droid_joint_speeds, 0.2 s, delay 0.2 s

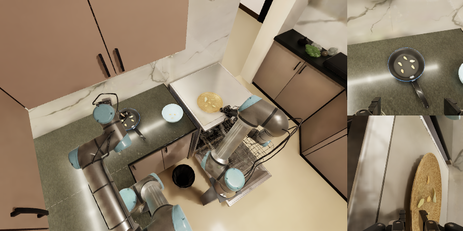R joints 27 -53 124 -165 -31 4, 584 -476 720, 71 50 -50, 41 29 86, 22. L joints -77 -55 -111 -77 82 -167, 388 287 1133, 47 5 -88, 14 -99 2, 88. Camera -149 75 1960, 52 -10 -85, -18 -98 0

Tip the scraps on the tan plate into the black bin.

[0.00, 0.02, 0.00, -0.02, 0.00, 0.00, 0.75, 0.00, 0.00, 0.00, 0.00, 0.00, 0.00, 0.00]
